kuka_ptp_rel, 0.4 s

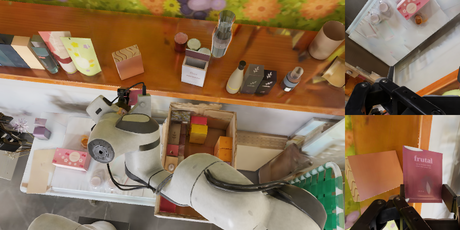R joints 71 17 -15 -107 -56 140 2, 470 242 433, 72 4 -69, -69 -4 -72, 55. L joints -15 -58 47 -138 22 99 59, 290 533 519, 22 -22 -95, 71 71 0, 87. Camera 68 37 1350, 37 4 -93, 12 -99 0

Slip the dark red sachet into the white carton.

R: PTP_REL {A1 -0.73, A2 -9.44, A3 -1.57, A4 -3.15, A5 -5.84, A6 -4.12, A7 27.45}
R: GRIP(14.8)
L: GRIP(87.1)
